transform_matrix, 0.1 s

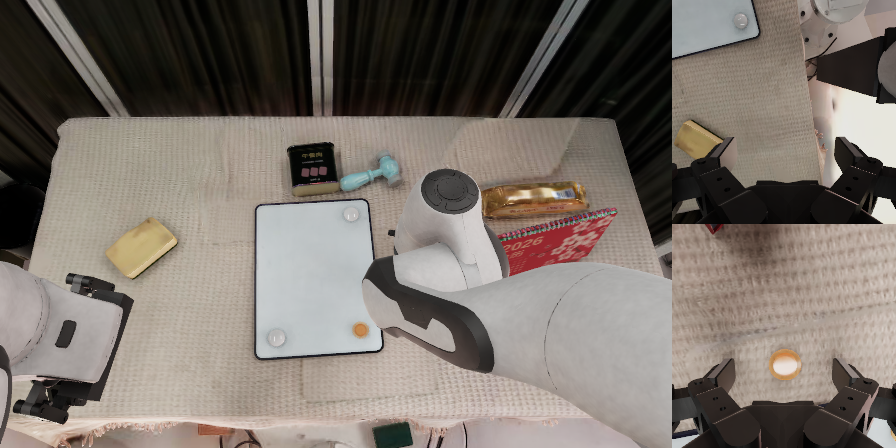R 539 -61 19, 0 0 -100, -100 0 0, 85. L 292 317 280, -1 0 -100, -100 1 1, 85. Camera 260 47 847, 39 4 -92, 15 -99 3
right matrix: -0.003 -1.000 0.005 0.539 -1.000 0.003 0.001 -0.061 -0.001 -0.005 -1.000 0.019; gripper: 0.085
left matrix: -0.009 -1.000 -0.005 0.292 -1.000 0.009 0.004 0.317 -0.004 0.005 -1.000 0.280; gripper: 0.085

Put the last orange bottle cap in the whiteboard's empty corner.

right matrix: -0.003 -1.000 -0.001 0.540 -1.000 0.003 -0.009 -0.059 0.009 0.001 -1.000 0.019; gripper: 0.045
left matrix: -0.009 -1.000 -0.005 0.292 -1.000 0.009 0.004 0.317 -0.004 0.005 -1.000 0.279
